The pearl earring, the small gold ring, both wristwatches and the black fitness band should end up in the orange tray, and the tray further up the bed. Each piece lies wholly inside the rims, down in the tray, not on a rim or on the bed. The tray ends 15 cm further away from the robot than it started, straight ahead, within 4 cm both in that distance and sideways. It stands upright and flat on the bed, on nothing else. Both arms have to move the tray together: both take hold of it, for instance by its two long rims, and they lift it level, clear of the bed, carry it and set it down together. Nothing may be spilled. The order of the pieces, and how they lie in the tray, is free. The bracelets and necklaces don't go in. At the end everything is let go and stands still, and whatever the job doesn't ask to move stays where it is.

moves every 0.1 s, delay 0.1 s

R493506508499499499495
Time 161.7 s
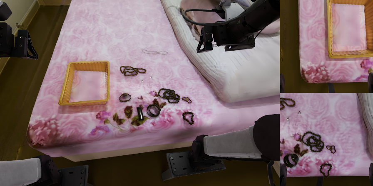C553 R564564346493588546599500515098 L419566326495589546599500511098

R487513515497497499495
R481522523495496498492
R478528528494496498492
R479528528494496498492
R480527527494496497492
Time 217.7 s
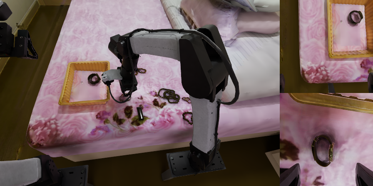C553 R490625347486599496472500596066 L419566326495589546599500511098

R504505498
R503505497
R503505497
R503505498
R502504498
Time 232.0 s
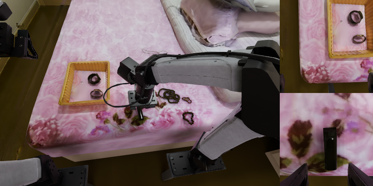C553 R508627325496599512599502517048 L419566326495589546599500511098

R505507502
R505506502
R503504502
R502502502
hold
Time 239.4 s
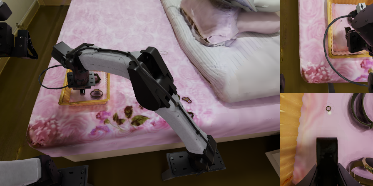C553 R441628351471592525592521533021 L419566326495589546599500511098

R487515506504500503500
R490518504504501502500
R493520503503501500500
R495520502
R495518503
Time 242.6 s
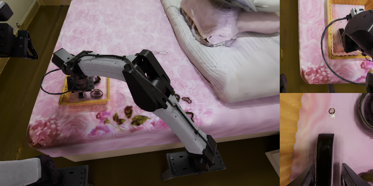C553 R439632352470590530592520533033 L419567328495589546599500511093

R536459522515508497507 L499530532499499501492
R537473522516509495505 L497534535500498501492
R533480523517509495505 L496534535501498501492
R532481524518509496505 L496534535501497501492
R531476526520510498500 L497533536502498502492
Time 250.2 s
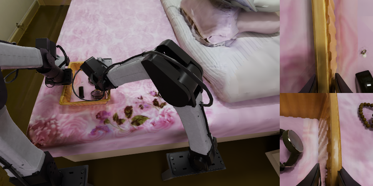C553 R468631369489568572599500514019 L420632361496591541599500510020

R502499501501501499492 L498499501500499501492
R502499501501501499492 L498499501500499501492
R502499501501500498506 L498499501500499501495
R502499501 L498499501500500501506
R502499501 L498499501
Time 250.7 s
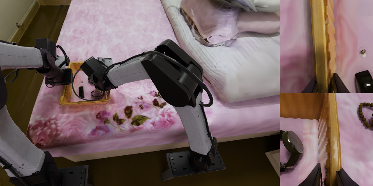C553 R468631369489568572599502513017 L421632361496591541599500511017

R502499501 L498499501
R502499501 L498499501
R502499501 L498499501
L498499500
L498499500
L498499500
L498499500
L498499500
L498499499
L498499499
L498499499
L498499499
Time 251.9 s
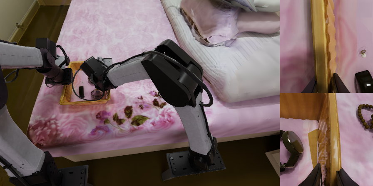C553 R468631370490568573599501513017 L421632362496591541599499510017

hold
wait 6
R501495500500501500504 L499493500500500501504
R501489500 L499487500
R500479504 L498478505
R500472508 L499470509
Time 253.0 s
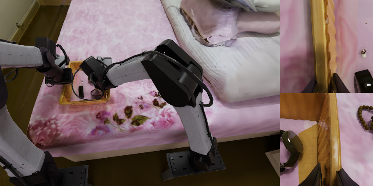C553 R468630370490568573599500514017 L420631362496591540599500511017

R499469520 L499468520502500500500
R500471530 L500471530
R501480538500500499500 L501482538502500498500
R502493541 L500495542
R503505527497499498500 L502506527
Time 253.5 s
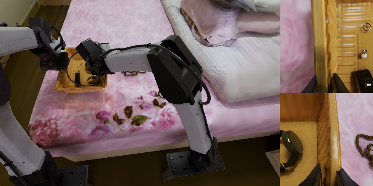C553 R465617381490564576599501512017 L417618373493589544599502510017

R500509527496498498500 L501510526498500498500
R498508531497497499500 L499508529
R498506527497497500500 L499505526
R498510530498497500500 L499509528500499499500
R497513530497497500500 L499512528
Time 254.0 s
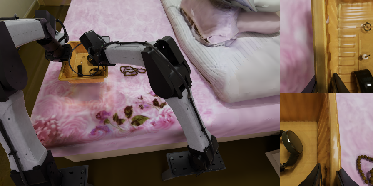C553 R465618393491563577599500511018 L417618386494589545600502509017

R497512527497497500500 L498511525
R498517524497497500500 L500516522
R499520518497497500500 L501518516
R499519519497497500500 L501518518500499499500
R500516514497497500500 L501514512
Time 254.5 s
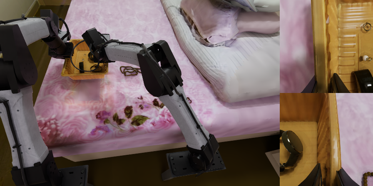C553 R463621403491563577599500511018 L415622395494589545600501510017

R500516509497497500500 L502515508
R501515507498498501500 L502513506
R501516507 L502513507
R501517507 L502515507
R501517507 L502514507
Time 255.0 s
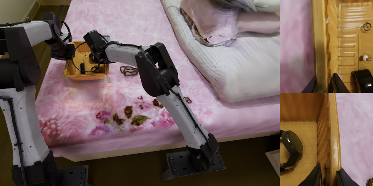C553 R463625405491564576599499512018 L415626397494590544599501510017

R501517506 L502515506
R501518505 L503516505
R502519504 L503517504
R502517504 L503515503
R502516503498498501500 L503514502
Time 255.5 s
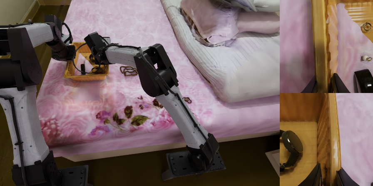C553 R463627406491563577599499512018 L415628398494589544599501510017

R502515502497498501500 L503513502
R502514502497498501500 L503513502
R502514502497498501500 L504512502
R503514502497498501500 L503512502
R502513501497498501500 L503512501
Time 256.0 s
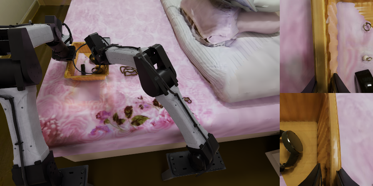C553 R463628406491563577599499512018 L415629398494589545599501510017

R502510501 L502508501
R500504501 L501503502
R500504500 L501503501
R500503499 L501503501
R500503499 L501502501
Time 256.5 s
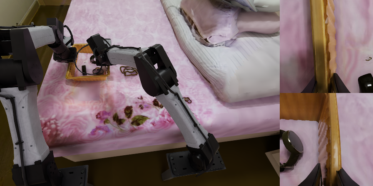C553 R463630407489564576599500514018 L415631398494589545599501510017

R500503499 L500502501
R500503499 L500502501
R500502499
R500502499
R501502499
R501502499
R500502499
R500501499
hold
R500501499
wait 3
R500501499500501499529 L500501500500500499529
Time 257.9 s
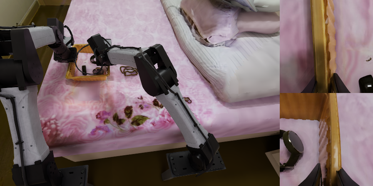C553 R463630407489565575599501514017 L415631399494589545599501510017

R500501499500501499529 L500501500500500499529
R498500499500500501518 L502500498499500498518
R494495500501499504500 L505494497500501497500
R493495500501499504500 L505492497500501497500
R494495500501499503500 L505492497500501497500
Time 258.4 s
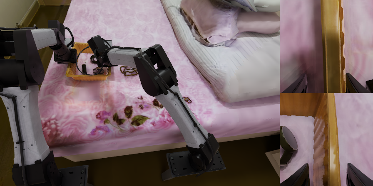C553 R465632407492566575599497513045 L414633399492589545599504511045

R494495500501499503500 L505492497
R494495500501499503500 L504492498
R494489500501499503500 L503485499
R494483500501499503500 L503478500
R496471498501499503500 L502466499
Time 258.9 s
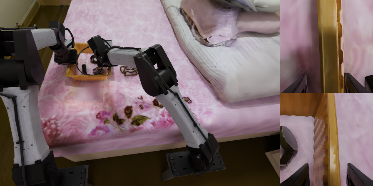C553 R465632407492566575599497513045 L415634398493591542599502511045

R496459495501499503500 L501452499504500500500
R498443487501499503500 L501436494505500500500
R499426480502500504500 L502428488506500500500
R497428484503500505500 L502443489505500500500
R496422478505500507500 L503450482504500500500
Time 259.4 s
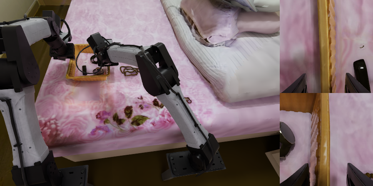C553 R467628403494569572599495513045 L416620394494590542599502511045

R498424472505500506500 L504456475
R501433471504501505500 L504464472
R500437474505501505500 L504468473
R501449484506502505500 L503480484
R503460492506502504500 L502491491
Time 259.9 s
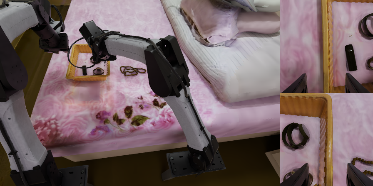C553 R465613394491569572599496515045 L416605386493589545599502511045

R503466498505502504500 L501499497
R502467500505502505500 L501500498
R501464501506502505500
R500464501506502506500
R500466501506502505500
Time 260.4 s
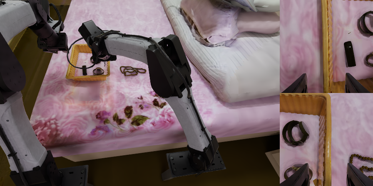C553 R466611392492569572599496515045 L417604384494589544599502511045

R499471501505501504500 L500498500
R499483501503501503500 L500497500
R497495500 L500497500
R496501500 L500497501
R497501500 L500496501
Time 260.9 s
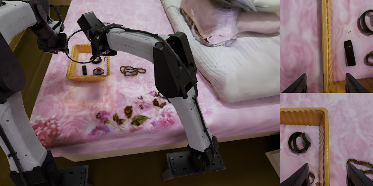C553 R467603393491565575599499513045 L417605384494590544599501511045

R497502501 L500496501
R499503501 L500497501
R499504501 L500498501
R500505501
R499505501
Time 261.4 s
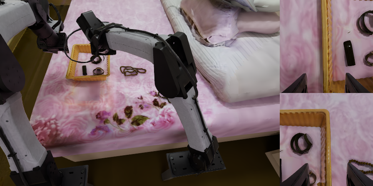C553 R466602393490565576599500513045 L417604384494589544599501511045

R499505501
R500505501
R500507500
R500507500
R500507500
R500507500
R500506500
R500504500
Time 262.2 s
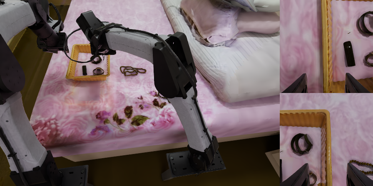C553 R466602393490565576599500513045 L417604384494589545599501511045

hold
hold
hold
hold
hold
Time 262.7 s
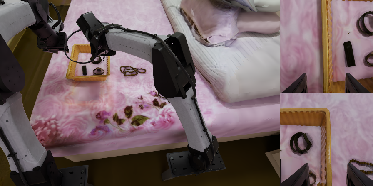C553 R466603393491565575599500513045 L417604384494589545599501511045

hold
hold
hold
hold
hold
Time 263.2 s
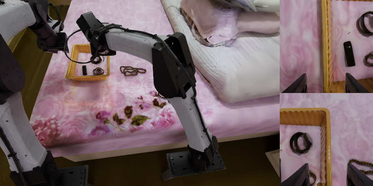C553 R466603393491565575599500513045 L417604384494589545599501511045

hold
hold
hold
hold
hold
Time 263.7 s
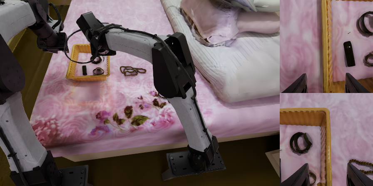C553 R466603393491565575599500513045 L417604384494589545599501511045

done
